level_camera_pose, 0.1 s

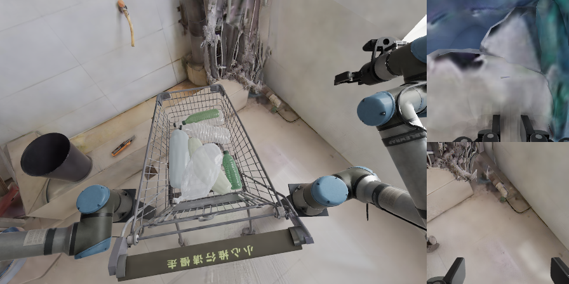R 508 587 536, 0 87 49, 100 0 0, 87. L -1202 1178 -95, 1 100 0, -80 1 60, 23. Camera 1429, -2 90 44, 100 2 0
R627647384500587549600500500087 L199794226501600500420501560023

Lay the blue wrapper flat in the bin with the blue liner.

L199794226501600501420501560041
